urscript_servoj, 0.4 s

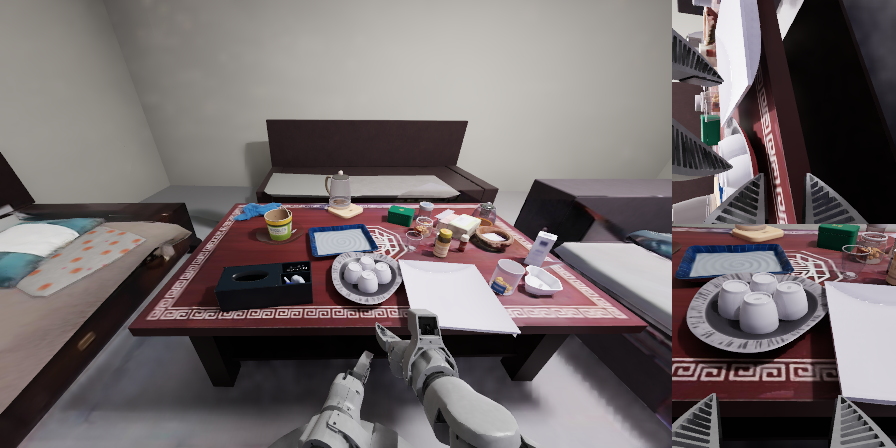R joints -91 1 -25 -161 -10 -64 -15, 409 -132 109, 83 0 -56, 1 -100 0, 86. L joints 60 42 78 -138 99 56 -34, 343 -51 70, 82 -38 -42, -38 18 -91, 28. Base. Camera 37 24 624, 87 0 -50, 1 -100 1
servoj([-1.5942, 0.0230, -0.4323, -2.8046, -0.1825, -1.1236, -0.2588]) # right
rq_move(72) # right
servoj([1.0390, 0.7401, 1.3555, -2.4123, 1.7233, 0.9723, -0.5910]) # left
rq_move(195) # left
set_base([0.000, 0.000, 0.0000])

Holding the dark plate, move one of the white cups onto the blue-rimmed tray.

set_base([0.020, 0.005, 0.0000])
